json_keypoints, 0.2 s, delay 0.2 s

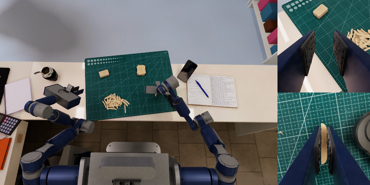R 491 -148 19, 35 -2 -94, -4 -100 0, 7. L 425 300 178, 54 -35 -76, -50 -87 5, 24. Camera 70 -22 1127, 34 -1 -94, 1 -100 2
{"right": {"points": [449.0, -145.7, 131.2, 491.2, -134.5, 18.6, 490.0, -161.3, 18.7]}, "left": {"points": [360.0, 342.4, 269.3, 413.8, 281.0, 178.6, 435.6, 319.0, 176.4]}}

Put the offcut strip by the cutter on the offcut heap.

{"right": {"points": [447.0, -147.6, 161.1, 489.3, -139.7, 48.6, 488.4, -159.6, 48.7]}, "left": {"points": [359.3, 339.5, 269.3, 412.9, 277.3, 179.1, 435.1, 315.0, 176.9]}}
